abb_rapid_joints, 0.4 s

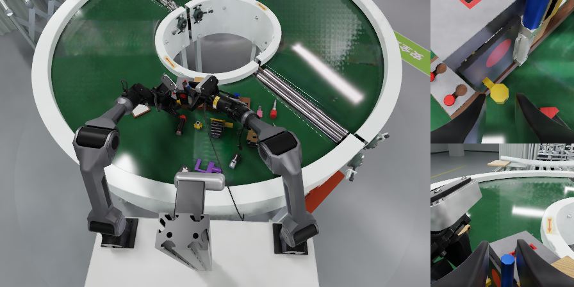R joints 28 128 -89 -52 -37 41, 500 79 160, 56 82 -13, 83 -56 4, 26. L joints -7 119 -85 -42 39 70, 488 141 64, 41 -47 -78, -76 -65 -1, 27. Camera -145 -39 921, 47 1 -88, 4 -100 1
T_ROB_R: MoveAbsJ [28.4,128.4,-89.3,-52.1,-37.3,40.7], vmax, fine, tool0;
T_ROB_R: g_MoveTo 26.0;
T_ROB_L: MoveAbsJ [-7.4,118.6,-85.4,-41.8,38.6,70.3], vmax, fine, tool0;
T_ROB_L: g_MoveTo 27.2;

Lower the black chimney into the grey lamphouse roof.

T_ROB_R: MoveAbsJ [27.3,124.5,-84.2,-52.7,-38.7,40.8], vmax, fine, tool0;
T_ROB_R: g_MoveTo 27.3;
T_ROB_L: g_MoveTo 27.9;
